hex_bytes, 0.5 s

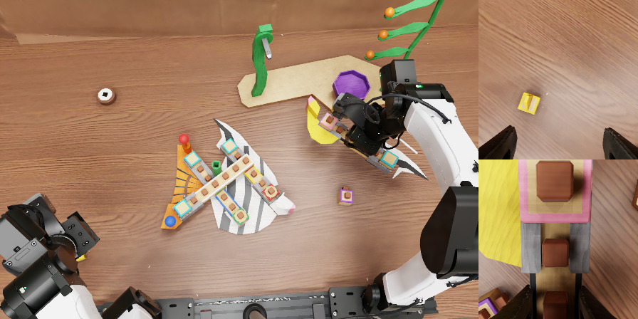R 263 767 333, -22 96 15, 58 1 81, 31. L -339 703 102, -31 87 39, 79 0 62, 60. Camera 888, 0 94 34, 100 0 0

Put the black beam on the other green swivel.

8C25407FA6F87D0C38FFF8008008008008008005DA
